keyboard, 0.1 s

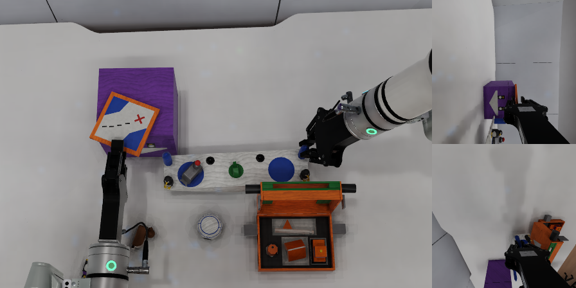R 141 854 273, -42 91 -2, 5 -1 -100, 13. L -143 816 256, 3 7 100, 1 -100 7, 25. Camera 931, 0 95 31, 100 0 0

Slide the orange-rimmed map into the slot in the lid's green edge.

R> x13 L> r1 w1 x1
